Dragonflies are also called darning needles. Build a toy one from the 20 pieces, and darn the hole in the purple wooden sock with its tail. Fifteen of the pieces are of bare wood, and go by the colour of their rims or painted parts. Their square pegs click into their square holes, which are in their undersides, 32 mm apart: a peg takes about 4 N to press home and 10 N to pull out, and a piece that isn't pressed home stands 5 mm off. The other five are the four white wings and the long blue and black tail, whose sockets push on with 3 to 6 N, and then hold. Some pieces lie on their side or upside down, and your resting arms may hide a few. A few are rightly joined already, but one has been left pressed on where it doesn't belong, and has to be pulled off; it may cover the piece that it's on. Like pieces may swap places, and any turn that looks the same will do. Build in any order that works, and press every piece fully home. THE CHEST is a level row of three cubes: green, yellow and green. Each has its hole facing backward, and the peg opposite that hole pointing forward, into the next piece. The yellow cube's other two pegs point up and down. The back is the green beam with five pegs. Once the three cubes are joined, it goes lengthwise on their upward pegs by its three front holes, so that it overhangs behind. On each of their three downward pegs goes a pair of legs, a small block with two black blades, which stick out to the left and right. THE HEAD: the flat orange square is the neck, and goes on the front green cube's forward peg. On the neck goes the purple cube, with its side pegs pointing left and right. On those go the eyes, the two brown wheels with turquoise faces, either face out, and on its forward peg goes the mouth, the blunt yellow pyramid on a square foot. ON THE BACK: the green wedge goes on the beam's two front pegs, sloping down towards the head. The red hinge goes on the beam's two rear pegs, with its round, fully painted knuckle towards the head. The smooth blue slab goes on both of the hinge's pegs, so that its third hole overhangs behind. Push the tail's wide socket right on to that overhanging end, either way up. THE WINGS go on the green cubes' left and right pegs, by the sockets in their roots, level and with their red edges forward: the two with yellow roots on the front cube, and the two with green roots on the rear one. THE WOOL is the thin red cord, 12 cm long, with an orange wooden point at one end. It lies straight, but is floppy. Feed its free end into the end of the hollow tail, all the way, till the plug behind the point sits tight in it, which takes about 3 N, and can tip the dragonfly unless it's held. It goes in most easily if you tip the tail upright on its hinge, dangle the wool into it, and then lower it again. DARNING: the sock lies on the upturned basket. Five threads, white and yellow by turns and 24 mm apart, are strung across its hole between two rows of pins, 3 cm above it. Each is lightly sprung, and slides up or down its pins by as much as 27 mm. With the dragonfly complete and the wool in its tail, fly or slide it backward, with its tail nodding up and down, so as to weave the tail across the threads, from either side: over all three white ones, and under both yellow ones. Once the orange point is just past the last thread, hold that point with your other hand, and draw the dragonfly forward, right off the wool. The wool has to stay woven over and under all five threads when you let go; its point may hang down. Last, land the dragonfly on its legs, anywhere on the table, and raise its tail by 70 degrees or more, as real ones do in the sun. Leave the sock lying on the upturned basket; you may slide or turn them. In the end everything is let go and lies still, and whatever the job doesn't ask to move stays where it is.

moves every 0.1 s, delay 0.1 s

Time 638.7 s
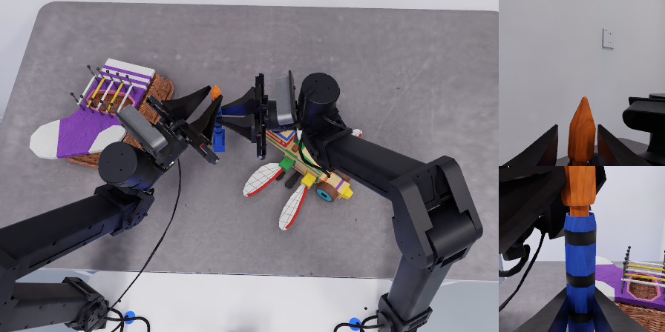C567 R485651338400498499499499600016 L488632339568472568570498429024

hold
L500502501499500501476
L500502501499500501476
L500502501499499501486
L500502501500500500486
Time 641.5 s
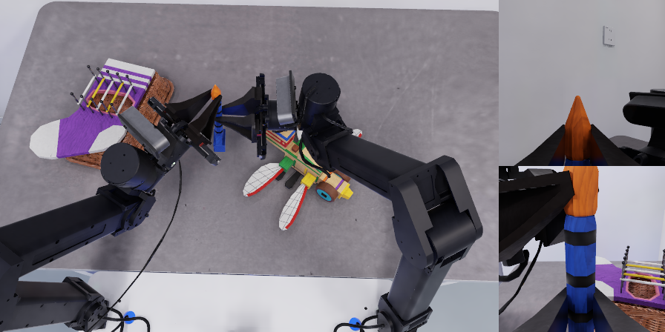C567 R485651338400497500500499600016 L488633339568473568570499429015

R500474498511500505490 L504540504487501508490
R500472498511500506490 L504543504486501509490
R500471498512500506490 L504544504485501509490
R500469497513500507490 L505547504484501509490
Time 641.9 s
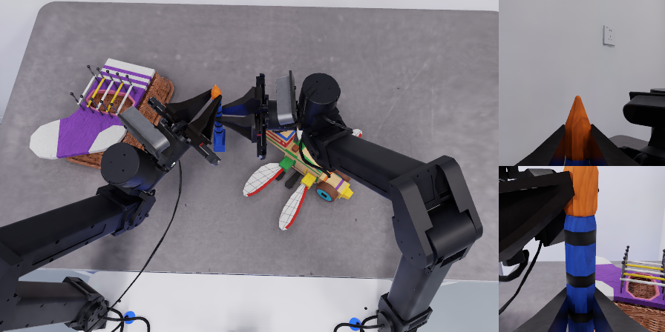C567 R485651338400497500500499600016 L488633339568473568570499429015

R501467497513500507490 L505550504483501510490
R501465497514500507490 L504553505482501511490
R500500500500500500490 L500500500500500500490
L500500500
R500496500 L500505501
R500496500 L500506501
R500496500 L501506501
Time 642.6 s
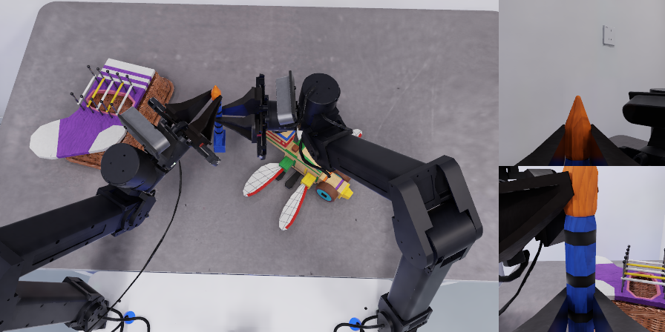C567 R485651338400498500500500600016 L488633339568473568570499429015

R500496500 L501506501498500501515
R500496500 L500506501498500501515
R500496500 L500506502498500501512
hold
L500497500
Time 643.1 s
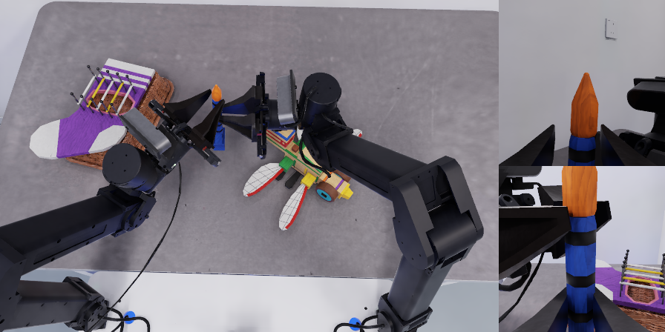C567 R485650338400497500500498600016 L488636339568476569571498430028

L500497499
L501497499
L497498495
L493500492
L490500488
L489500486
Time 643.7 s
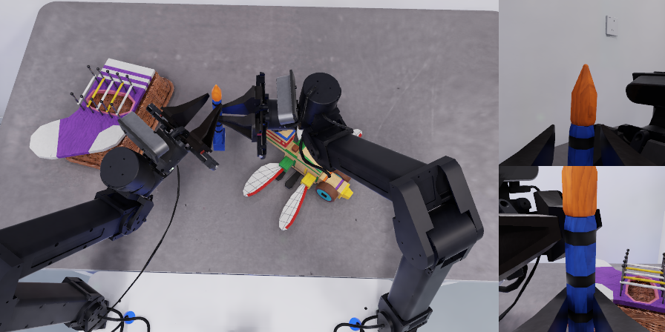C567 R485650338400497500500498600016 L485638337567477570572498430028

L490499486
L492498487
L490499486500501498500
L487501483
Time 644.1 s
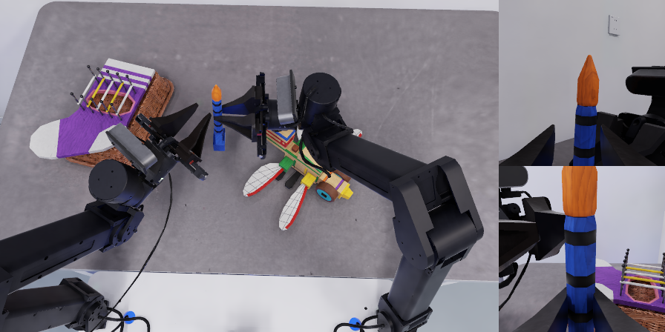C567 R485650338400497500500498600016 L481639333567476570572497431028

L489504488491499495526
L493506494484498491526
L496510500476496488514
L497514502472494487500
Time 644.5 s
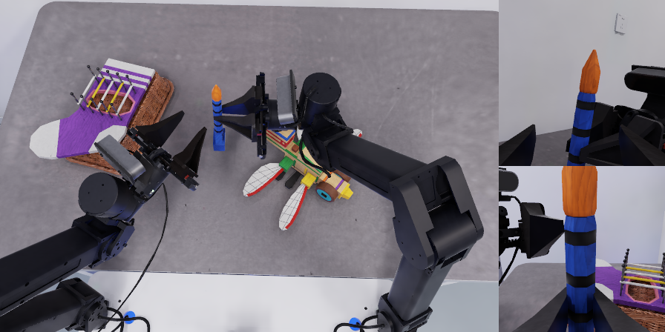C567 R485650338400497500500498600016 L478642330563484576573480435053

L497512503471493487500
L497512503470493486500
L498512504470493486500
L499512504470493486500
